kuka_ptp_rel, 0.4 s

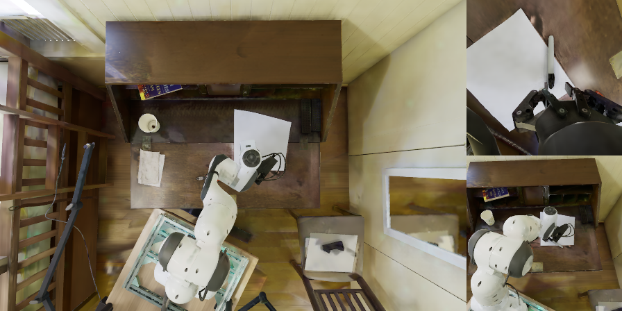R joints 8 15 -9 -132 4 148 -82, 521 -14 43, -1 -1 -100, -98 20 1, 46. Camera 470 34 1458, 3 2 -100, 45 -89 0

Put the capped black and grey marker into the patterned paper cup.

PTP_REL {A1 0.31, A2 0.15, A3 -0.38, A4 0.04, A5 0.15, A6 0.04, A7 -0.32}
GRIP(45.2)
